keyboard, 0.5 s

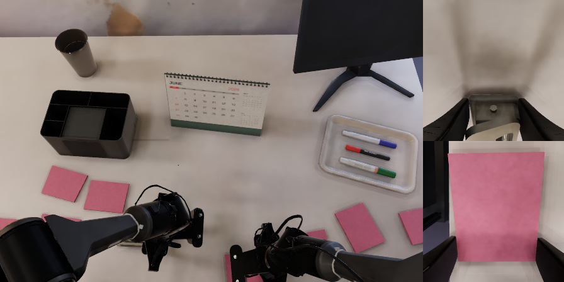R 100 837 95, -10 100 -1, -7 0 100, 75. L -152 831 165, -29 96 1, -6 -1 -100, 47. Camera 849, -2 90 44, 100 2 0

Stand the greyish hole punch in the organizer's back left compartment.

R> a18 r78 w21 i8 e14 j15 x11 L> a6 r56 w9 i8 q10 l13 x11
